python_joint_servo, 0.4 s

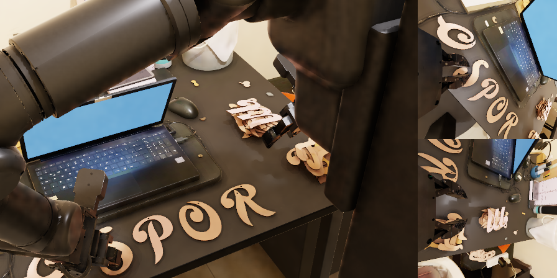R joints 23 -3 15 -130 -15 69 -23, 316 -121 84, 53 4 -85, 10 -99 2, 61. L joints 36 75 -28 -104 44 1 4, 209 355 21, 44 -30 -85, -58 -81 -1, 21. Camera -487 483 838, 70 -37 -61, -46 -89 0
right.servo_j([0.396, -0.060, 0.268, -2.269, -0.256, 1.199, -0.397])
right.gripper.move(0.061)
left.servo_j([0.622, 1.312, -0.488, -1.816, 0.767, 0.010, 0.068])
left.gripper.move(0.021)

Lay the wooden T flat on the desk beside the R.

right.servo_j([0.422, -0.080, 0.246, -2.258, -0.381, 1.139, -0.525])
right.gripper.move(0.062)
left.servo_j([0.622, 1.308, -0.484, -1.808, 0.769, 0.008, 0.053])
left.gripper.move(0.036)
